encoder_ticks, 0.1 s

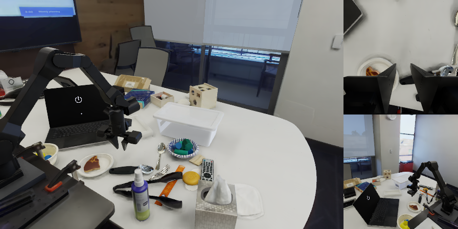R joints -10 134 76 -29 -3 -24, 388 -60 68, 5 4 -100, 24 -97 -3, 31. Camera -146 -633 616, 77 45 -45, 51 -86 0
1934,3577,2910,1718,2015,1777,31

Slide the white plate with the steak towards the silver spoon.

1973,3501,2763,1776,2026,1856,31
